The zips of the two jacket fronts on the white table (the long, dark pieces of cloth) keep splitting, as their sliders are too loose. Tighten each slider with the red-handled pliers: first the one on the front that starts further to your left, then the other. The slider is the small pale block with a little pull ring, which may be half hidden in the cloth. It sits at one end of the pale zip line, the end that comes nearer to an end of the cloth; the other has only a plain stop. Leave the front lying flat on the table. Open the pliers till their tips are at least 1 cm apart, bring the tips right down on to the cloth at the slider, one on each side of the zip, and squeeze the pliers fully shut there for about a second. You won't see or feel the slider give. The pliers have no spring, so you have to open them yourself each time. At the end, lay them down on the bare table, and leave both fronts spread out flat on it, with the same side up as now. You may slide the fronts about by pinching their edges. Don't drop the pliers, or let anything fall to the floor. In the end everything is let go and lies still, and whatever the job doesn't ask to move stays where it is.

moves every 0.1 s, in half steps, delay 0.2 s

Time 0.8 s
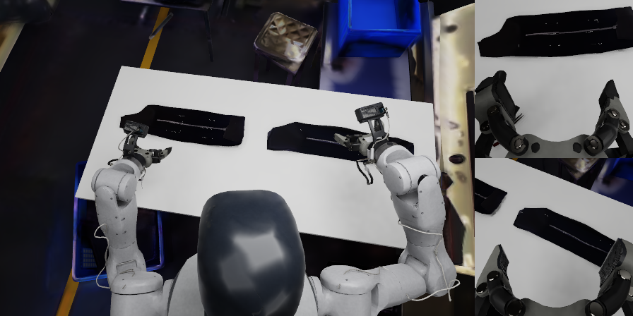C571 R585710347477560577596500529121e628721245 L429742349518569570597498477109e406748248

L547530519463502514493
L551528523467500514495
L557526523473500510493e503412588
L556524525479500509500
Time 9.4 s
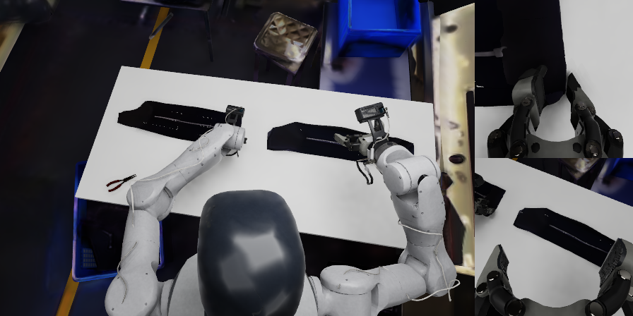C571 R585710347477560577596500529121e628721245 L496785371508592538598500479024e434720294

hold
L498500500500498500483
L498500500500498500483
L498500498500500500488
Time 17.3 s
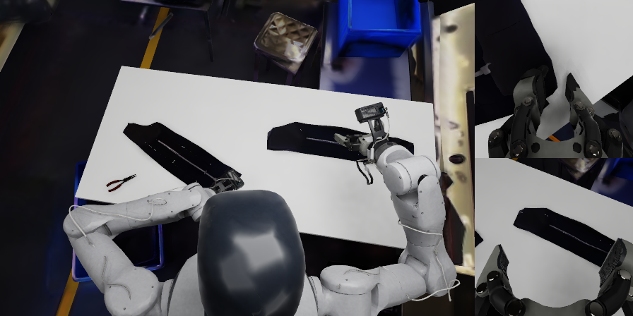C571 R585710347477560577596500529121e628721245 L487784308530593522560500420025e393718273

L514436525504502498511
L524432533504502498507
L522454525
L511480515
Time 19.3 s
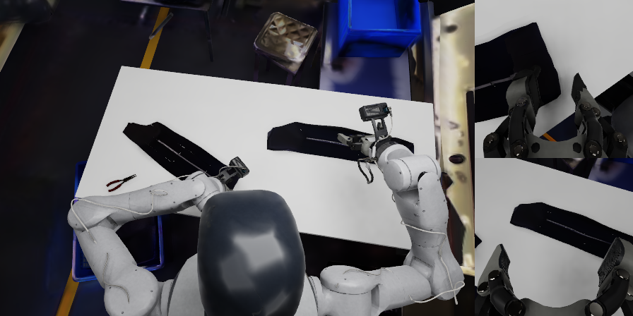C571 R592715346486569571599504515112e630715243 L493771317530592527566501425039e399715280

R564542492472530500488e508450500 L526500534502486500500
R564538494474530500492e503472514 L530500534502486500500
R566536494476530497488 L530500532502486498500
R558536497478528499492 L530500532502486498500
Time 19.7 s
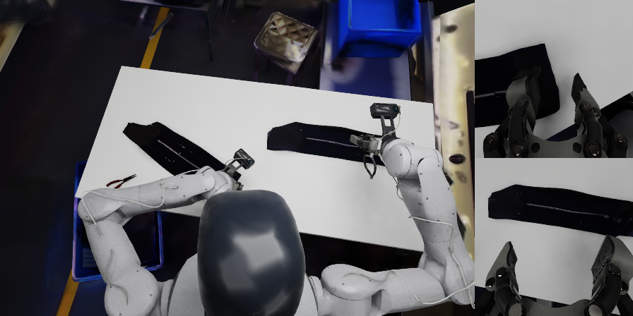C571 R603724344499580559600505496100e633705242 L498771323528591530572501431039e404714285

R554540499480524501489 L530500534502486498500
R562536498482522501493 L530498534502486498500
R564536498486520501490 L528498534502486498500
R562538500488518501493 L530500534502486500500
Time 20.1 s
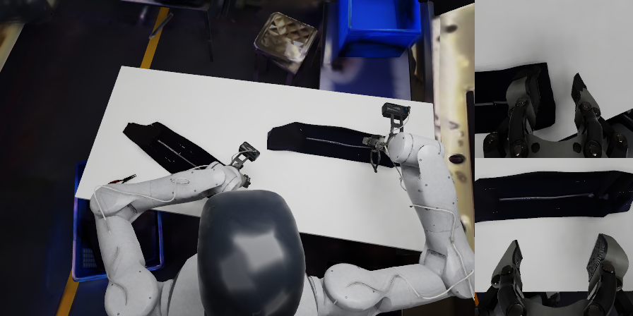C571 R616733343509590543597502475085e632703245 L505771330526590535580500440039e412716289

R562542500490514499491 L530500536502484500505
R558544503490510501494 L530502534502486498505
R556546505494506500492 L528504532504486498500
R556548507496504500495 L528504534504486500500
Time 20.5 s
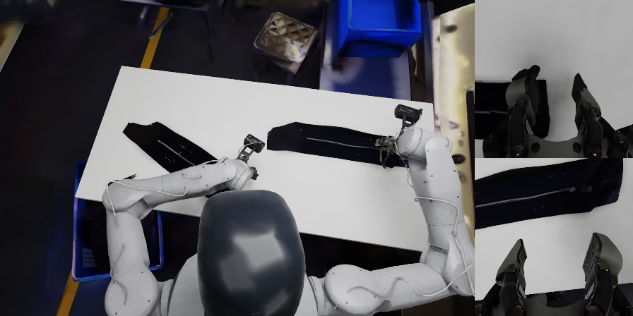C571 R627740343513592537594500467076e632702246 L510770336524589538585500447041e419716292

R556550505498502500493 L530506532502486500500
R558550505500502500495e502494496 L528506534502486500500
R560550502498502500493e502494498 L528506532502486498500
R564544504498502500495 L528506534502484498500
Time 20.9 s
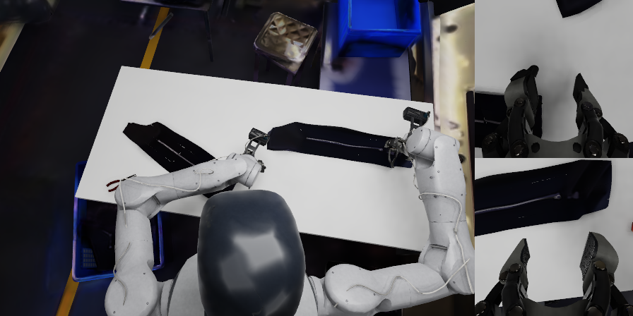C571 R639750346513593535594500465067e632703246 L516771344520588543590501457043e429717294

R560544506500502500493 L528508532502484500500
R555548507500502500495 L528510532502486500500
R554550505500502500493 L528510532502486500500
R555550507500500500495 L526510534502486500500e552518493
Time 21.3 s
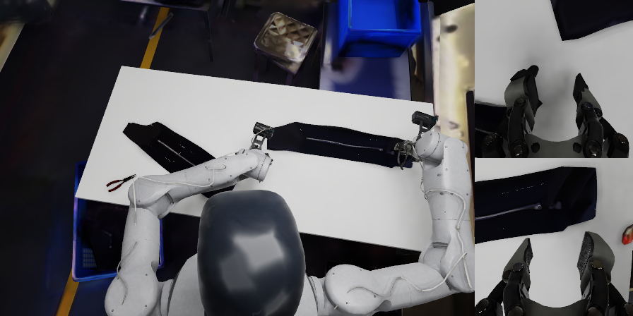C571 R652759347514593535594499465059e632703247 L522772350516587547594500467043e438718295

R556550507498500500493 L528512532502486498500e555522489
R550546505498502500495 L528514524500486498500
R532530504 L517510515500492500500
R526524504500500500495 L515506513500494500500
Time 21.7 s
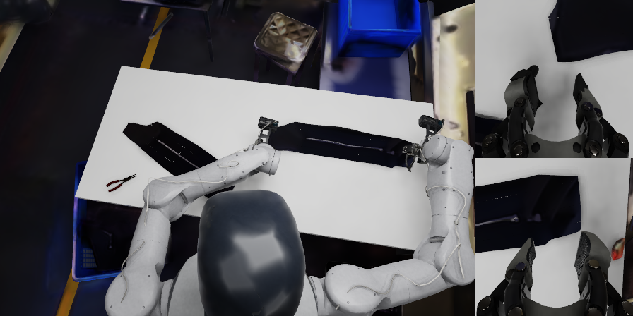C571 R661767348514592535594499465053e631706250 L526773357512586549597500475043e446720294

R526524504 L513504517502492500500
R526524502 L513504515502494500500e531512488
R520520505 L511504511500494500500e525514488
R514514505 L510510505
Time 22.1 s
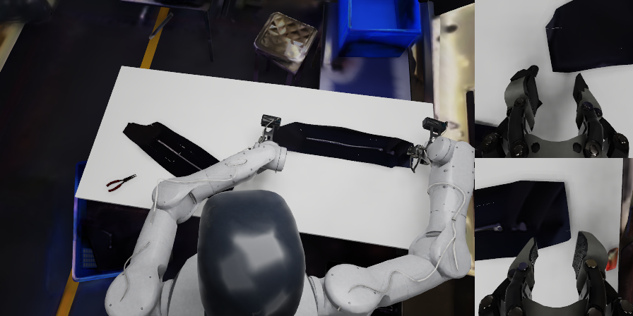C571 R668772348514592535594499465047e629708254 L529774361509585552598501481043e453720293

R510510503 L508506504
R510510503 L504504504500498500500
R510510503 L504504504
R508508504 L506504506500496500500
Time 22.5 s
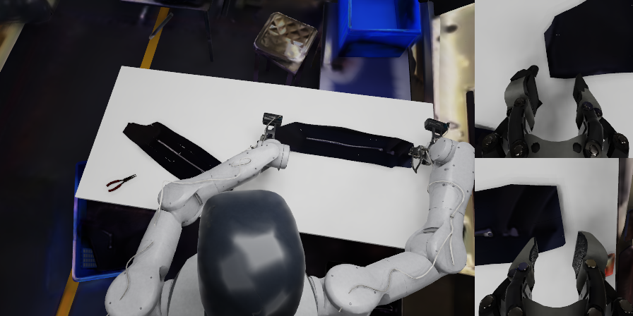C571 R671775349514593535594499465047e628709257 L531775362509585551598500483043e457721291

R508508502 L504504506e517512489
R508508502 L506504504e515514489
R504504502 L504508498
L502506496
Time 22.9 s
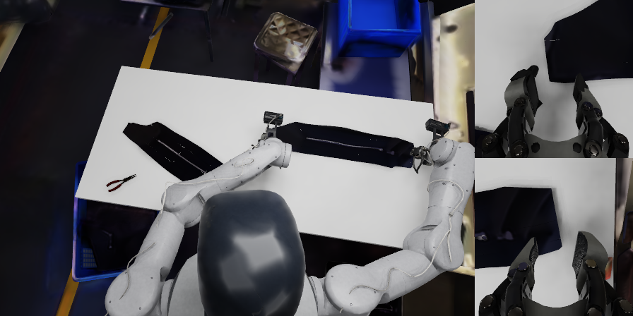C571 R673776349514593535594499465047e627709258 L532775364508585552599501485043e459722291

hold
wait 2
R498504500 L500506500
R496508500500496500500 L500508502500498500500
R494512498500494500500 L502510504
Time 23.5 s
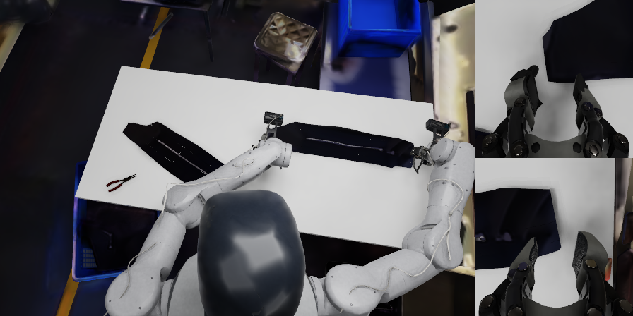C571 R673776349515592535594499465047e627710258 L532775363508585552599500485043e460723290

R494512498500494500500 L502512504
R494512496500494500500 L500514504
R498508496 L500510502
R498508496500496500500 L502510502
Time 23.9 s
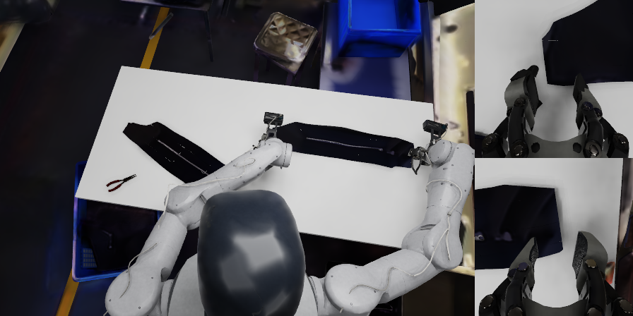C571 R671778350513592536595499469047e627710258 L532777364507585552599500485043e461723289

R496508498500494500500 L502510502500498498500e513512489
R496510496500494500500 L502514502e513514487
R498508496 L502512498
R498510496500498500500 L502510500
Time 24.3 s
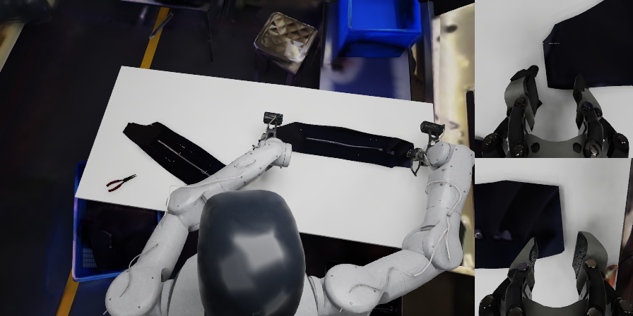C571 R670780349512592537596499472047e627710258 L532779365507585552599500486043e462724288

R498510498500496500500 L500510502
R498512498 L500514502
R500510498 L500510500
R498512498 L502510498
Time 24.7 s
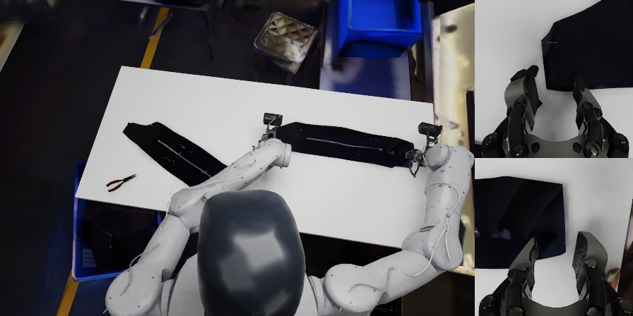C571 R670782349511592537597499474047e627711257 L532781366507585552599500486043e463725287

R498512498 L502512498
R498514498 L502514498
R500514500 L500514498
R500514500 L502514498
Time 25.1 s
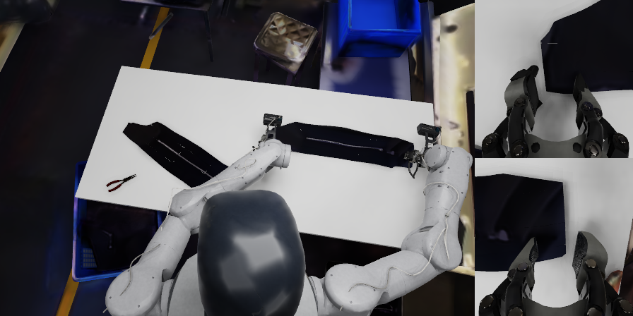C571 R670784349511592537597499474047e627711257 L532783366507585552599500487043e464726287

R500510498 L502510498e511508491
R498510498 L502510498e511508491
R498512498 L502512498
R500500500 L500500500
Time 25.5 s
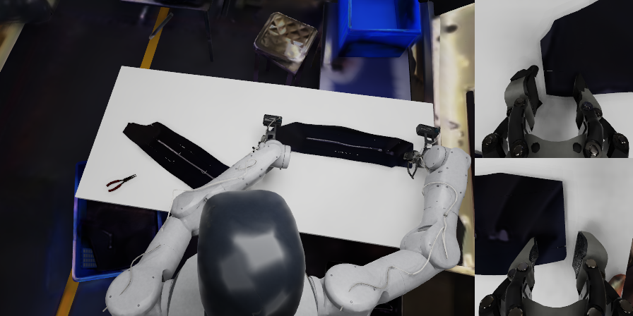C571 R670785349511592537597499474047e627712258 L532784366507585553599500486043e465727286

R500500500 L500500500
hold
hold
hold
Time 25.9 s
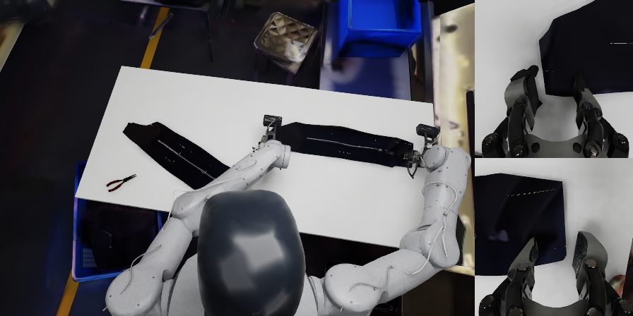C571 R670785349511592537597499474047e627712258 L532785366507585552599500486043e465727285

hold
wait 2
R500502498500500500491 L498500500500500500494
R502502500502500500491 L498502502500500500494
R506502498500500500479 L494502502500500500481
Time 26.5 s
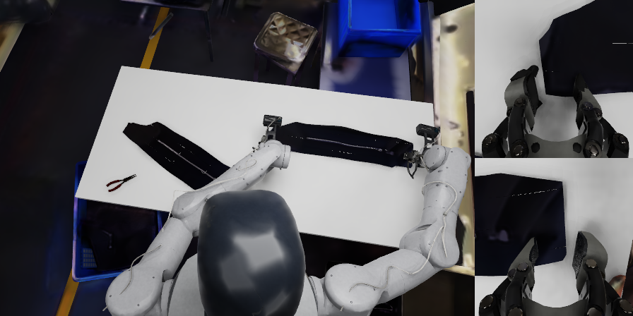C571 R670785350511592537597499474046e627712259 L532785366507585552599500486043e465727285

R512502493500502500483 L488502503500500500484
R514502493500502500473 L486502501500500500475
R510500497500500500482 L488502501500500500483
R508500500500500500489 L492502498500500500490
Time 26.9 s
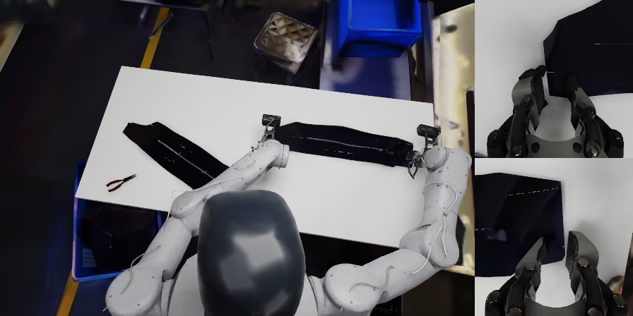C571 R671785349511592537597499474020e626712259 L531785367508585552599500486019e464728285

R500498504502500500489 L498502498500500500489
R500496504502500500490 L500502498500500500489
R500496502502500500492 L500502498500500500490
R502496500500500500492 L500502498500500500490
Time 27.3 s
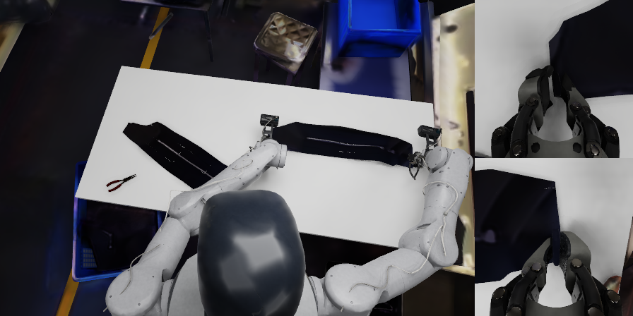C571 R672786349511592537597499475009e626712259 L530785367508585552599499486010e463728286

R502496502500502500492 L500500498500500500490
R502498502
L500504502
L500506504
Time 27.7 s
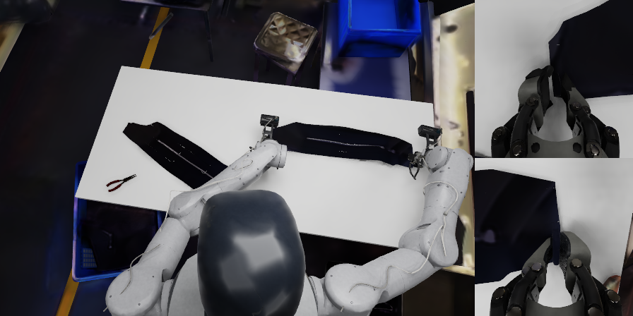C571 R672786349511592537597499474008e626712259 L530785366508585552599499486010e463728285

L500508504
L500500500
L500500500
hold
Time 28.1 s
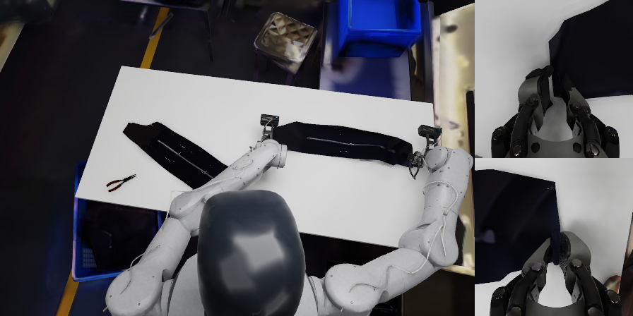C571 R672786349511592537597499474008e626712259 L530786367508585553599499486010e463728285

hold
hold
hold
hold
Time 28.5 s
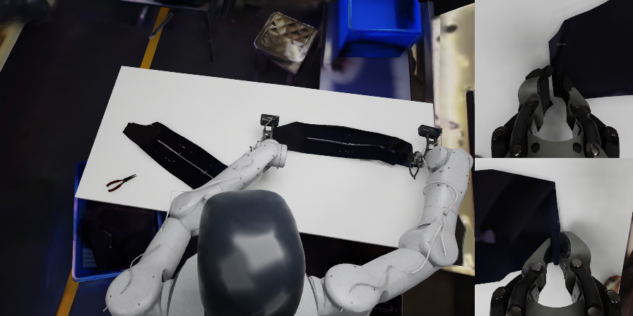C571 R672786349511592537597499474008e626712259 L530786367508585552599499486010e463728286

hold
R500496500 L496498500
R500494500 L492494500
R494494494 L488494505
R491494490500502500492 L486496507502502500490
R483498479498506500492 L481496509502506500490
R474500473496508500492 L475498512502508500490
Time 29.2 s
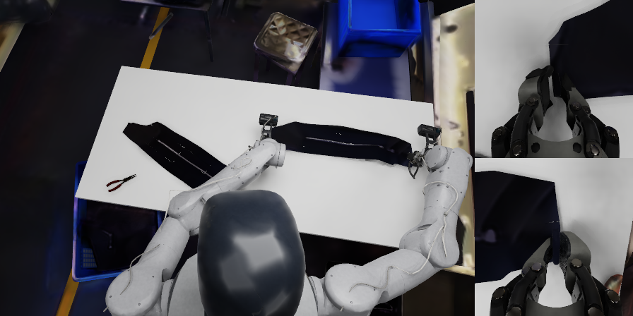C571 R671785349511592537596499473008e627711257 L528785368508585552599499486010e461729286

R464500464496506500492 L467502514502508500490
R460500460496508500492 L463502516500508500490
R457500456496508500492 L461500518500510500490
R455500457496508500492 L461498518502510500490
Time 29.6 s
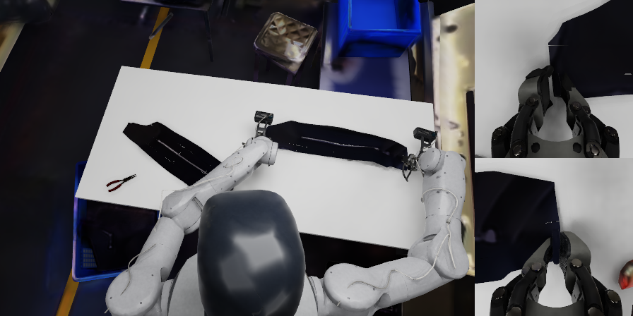C571 R663784343513593535594500467008e630709249 L523785370512584552598499480010e455730287

R455502457496510498492 L463498518502510500490
R453502457494510498492 L463500518502510500490
R451502457494508500492 L463500518502510500490
R451502459496508502492 L463500518502510500490
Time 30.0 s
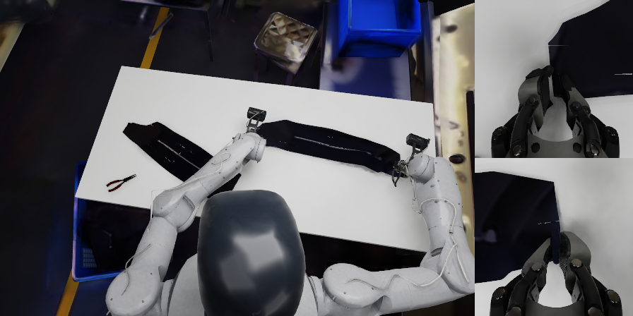C571 R655784337515593532592499460008e633704242 L516785374515584552596500473010e449730288

R451502459496508500492 L465500518502510500490
R451502459496508500492 L465498518502510500490
R449502459496510502492 L465498518502508500490
R447504459496510502492 L465496518502508498490
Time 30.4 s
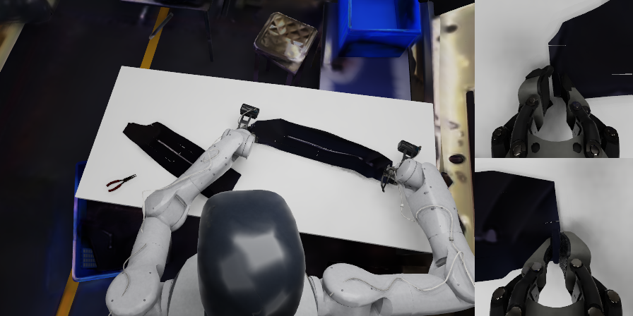C571 R644784329516594529588499453008e634699236 L508785377520583551593500464010e442730288

R447502459496508500492 L465496518502510498490
R445502459494508500492 L465498518502510500490
R446502461494510502492 L467498518502510500490e486500499
R446502463496510502492 L465498518500510500490e488500499
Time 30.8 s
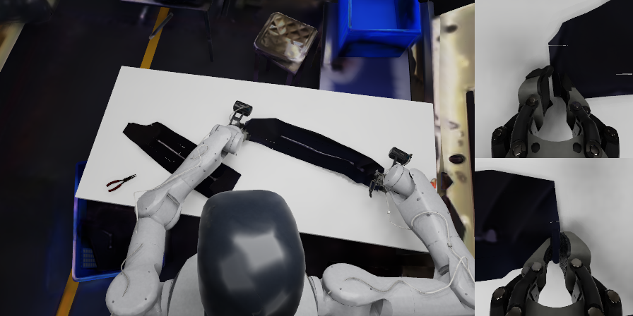C571 R633784322518595526584499446008e634696233 L502785381524583551591499458010e437730288

R446502463496508502492 L465500516500508500490
R444502461496508502492 L465500518502508500490
R444502463498508502492 L467498518502510500490
R442500463498508502492 L467498518502510500490
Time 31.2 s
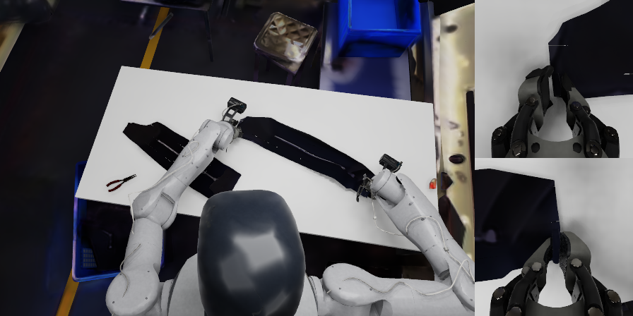C571 R624784316518596522581499441008e634694232 L497785383528583549588499452010e434730288

R442500463496510502492 L469498518502508500490
R444502461494510500492e487412549 L469498516502508500490
R435508454492510498492e484412561 L471496516500510500490
R423510447490510499492e482422565 L465498518500510500490
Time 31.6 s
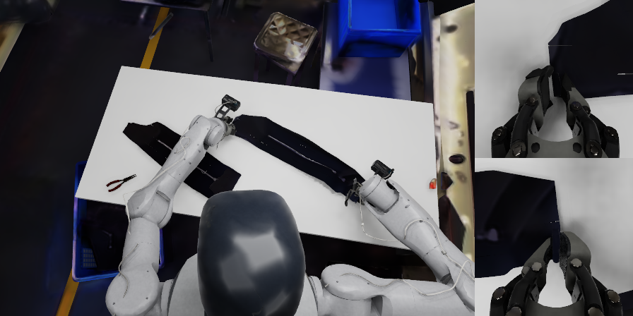C571 R613783311516596522576502435008e634688233 L491785387533582547583499444010e431728289

R416512443488510499492e482444563 L465498518502508500490
R423512447490508499492e487470551 L467500516502508500490
R433508456494506500492 L471498514502510500490
R438504462496506502492 L471496516502510500490
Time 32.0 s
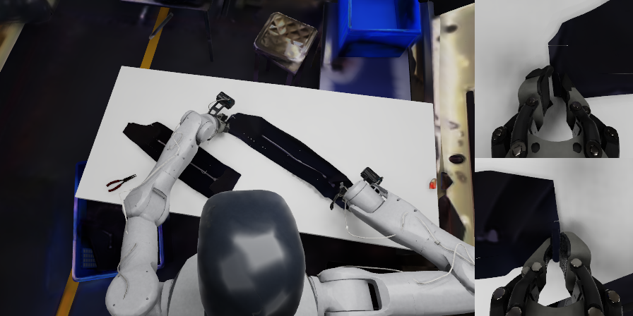C571 R600784303518597517570499428009e632679241 L485785390536582545579499438010e430726290

R438504468496508504492e494498530 L473498516502508500490
R446504471496506504492e485478543 L477498513500506500490
R461504476496504502492 L483498509500506502490
R479502483 L492498506
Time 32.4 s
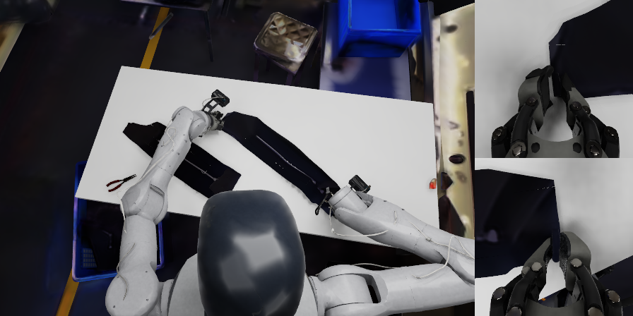C571 R588784298517597515565500424009e630678247 L480785392540581543575499433010e429723291

R481502485e476460537 L492498504
R477502485498502500492e467448546 L492498504502504500490
R483502483 L492498504
R485502489498500498492 L492498504
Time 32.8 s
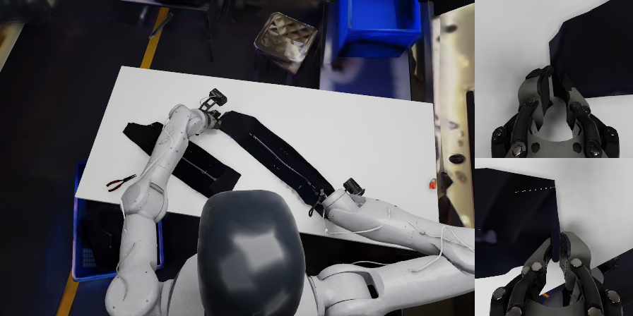C571 R584784295517598513563500422009e627673253 L478785393541581542573499431010e430722292

R485502489498502500492e478472527 L494498504500502500490
R489502491e475468526 L496498504
R493502490 L498500502
R491504489498502500492 L498500502502502502490
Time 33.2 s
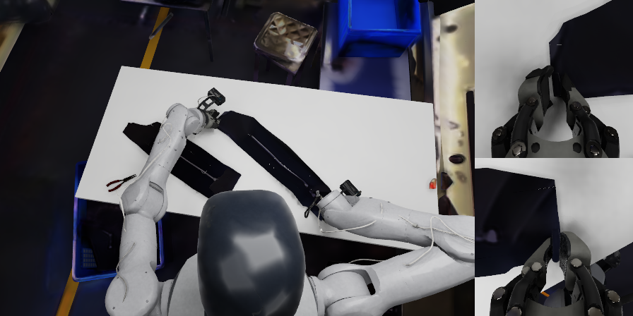C571 R581784295517598513563499422009e623668258 L477785394541581542572499431010e430721292

R487504489 L496500502502504502490
R489502491e485486515 L496500502
R494502492e487486511
R498502492
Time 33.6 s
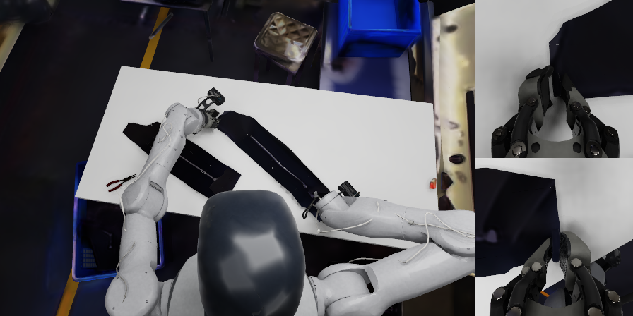C571 R580785294517598513562500421009e621666261 L476785394542581542571500430010e430721292

R498502492
R498502494
R500502494
R500502494
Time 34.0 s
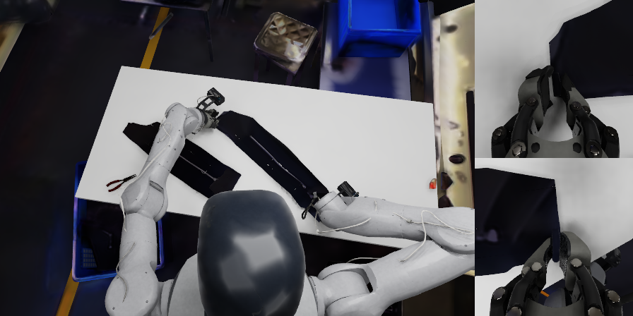C571 R580785293517598512562499422009e620665262 L476785394542581542571500430010e430721292

R500502494
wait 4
R500498500500502500514 L498498500500500500514
R500496500500500500511 L498496500500500500511
R500490502500500500517 L498490500500500500516
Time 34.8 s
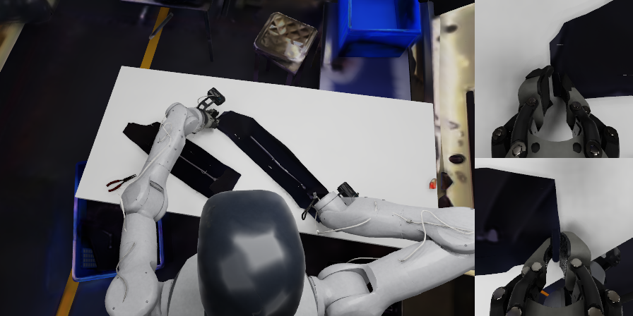C571 R580785293517598512562499421009e620665262 L477785394542581542571500429010e430721292

R498482504500500500510 L502484500500500498509
R498476508500500502506 L498468492496490500506
R499474514e486468493 L489454485490480507500
R496462526504498500500e476458495 L488444475488476507500
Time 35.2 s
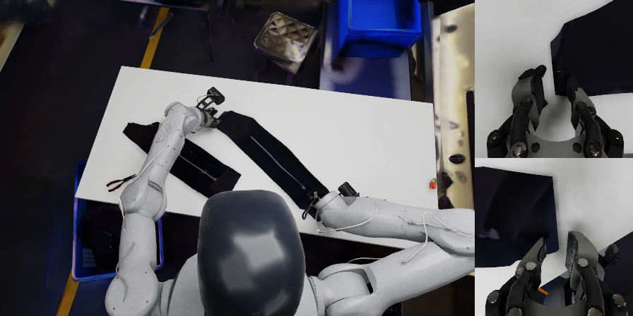C571 R580782292517598510562498421027e619663260 L475782393539582542573500432027e428721292

R496452534506494496500 L484442471486472505500
R485454543510484493500 L472456466482470503500
R475460546513476491500 L466470464480468501500
R470464542513472489500e449458525 L460480464480466499500
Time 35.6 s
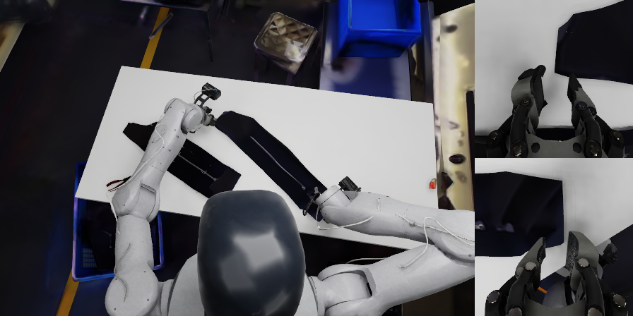C571 R578775297518597514565499424027e615656260 L470772387526588539585498448027e423720291

R468468538511470489500e443454525 L460484464482468497500
R476474532509476489500 L460488464480468497500
R479480525510482491500 L458488462480466499500
R489490513506490496500 L460486464480466499500e470476498
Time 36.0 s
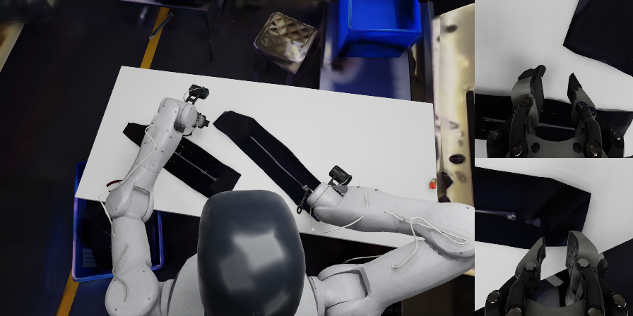C571 R573769304521595524578499437027e608650263 L461769380517593531595492471027e418719290

R494496506 L458484464480468499500e466468500
R496498502e480484501 L452484465480468501500
R496498502e476480501 L456484465480468499500
L456486465480468499500
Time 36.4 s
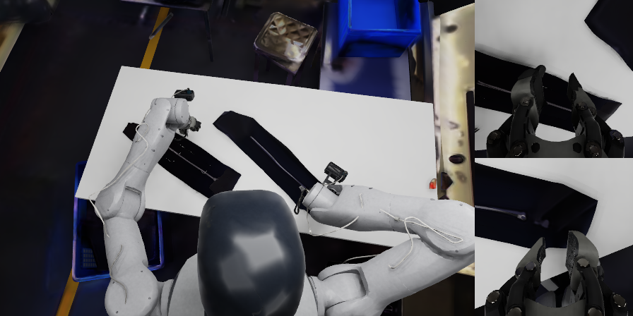C571 R571768306521594527580499440027e605648264 L453766372511597520599489497027e412714289

L450486465480466501500
L450486465478466503500
L452486465478466503500
L450486467482466503500
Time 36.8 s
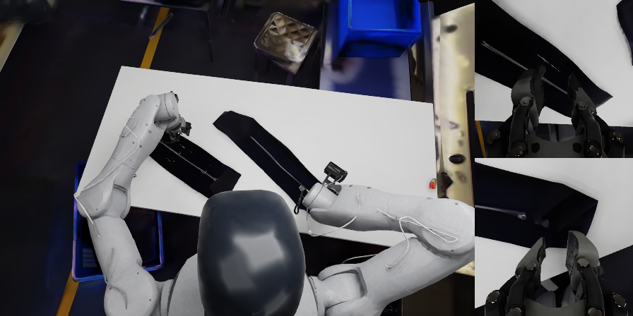C571 R572768306522594527580499440027e603646264 L444763364509599507597489523027e405704289

Re484488501 L448488465482466501500
Re484488501 L450492463484464501500
L448494465486462501500
L452498463488462501500
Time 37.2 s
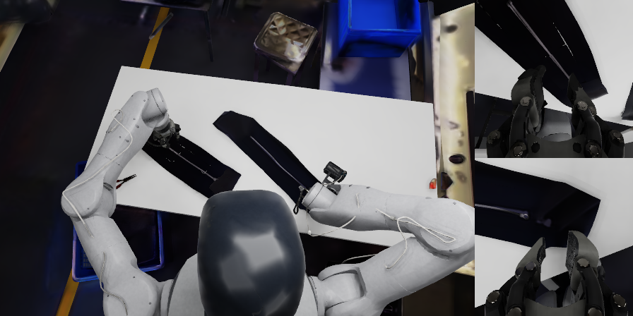C571 R571767306522594528580499440027e602645264 L435761357508600497588495548027e401694287

L452500463488462501500
L440502462490456507500e507358484
L423504457490448509500e513366479
L415506453493442510500e512384473
